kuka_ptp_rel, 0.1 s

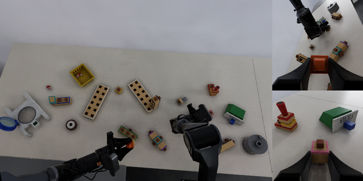R joints 21 123 -45 90 -58 -19, 351 -377 25, 44 -75 -50, -87 -49 -2, 31. L joints -61 80 -14 -2 -44 49, 169 -5 172, 46 -83 -32, -70 -12 -70, 31. Camera 71 -36 966, 39 2 -92, 6 -100 0

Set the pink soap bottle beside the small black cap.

R: PTP_REL {A1 0.00, A2 -0.16, A3 0.04, A4 0.11, A5 0.05, A6 -0.16}
R: GRIP(0.0)
L: PTP_REL {A1 0.00, A2 0.12, A3 0.04, A4 0.01, A5 -0.16, A6 -0.01}
L: GRIP(0.0)
